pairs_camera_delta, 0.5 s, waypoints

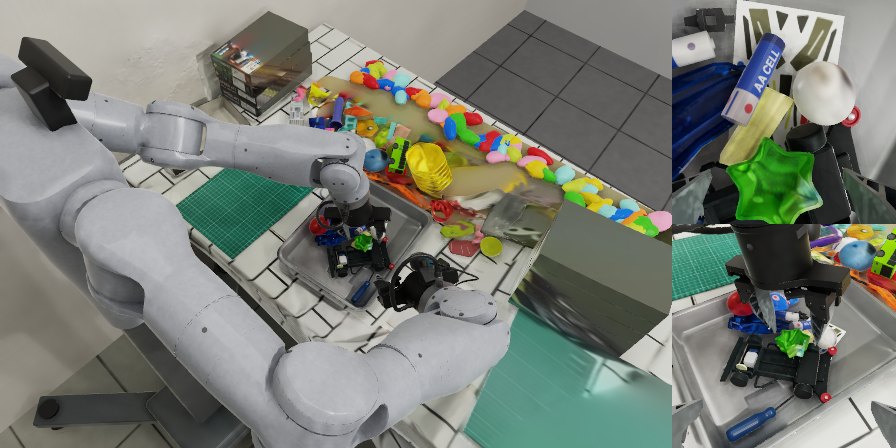R 117 86 987, -29 -27 92, 93 -30 21, 78. L 61 35 1188, 18 58 79, 97 2 -23, 63. Camera 1050, 0 -57 -82

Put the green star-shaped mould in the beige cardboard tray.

R: position x=+0 y=+0 z=+0 rotation rx=+0.0 ry=-0.1 rz=+0.1 | L: position x=+1 y=+6 z=+8 rotation rx=+0.3 ry=+0.0 rz=+0.3 grip=-1
